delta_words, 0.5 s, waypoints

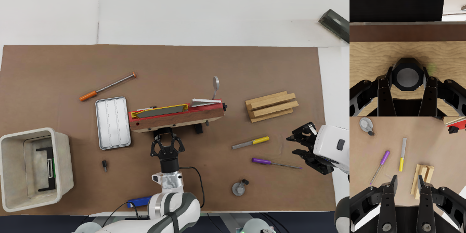R 373 551 -11, -3 100 8, -40 -9 91, 39. L -22 753 42, -15 -3 99, -99 -1 -15, 51. Camera 885, 2 99 13, 100 -3 0

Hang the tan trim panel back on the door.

R right 0 open 1 L left 1 down 1 away 6 tipaway 0 open 28
